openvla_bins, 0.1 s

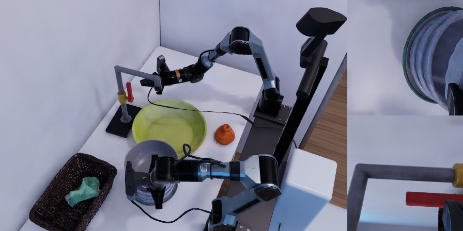R -120 -132 1356, -94 20 -28, -10 64 77, 0. L -67 224 1074, -21 37 90, -10 -93 36, 2. Camera 1186, 0 -63 -78

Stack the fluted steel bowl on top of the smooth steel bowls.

119 130 125 128 128 128 0 128 132 133 128 128 128 0
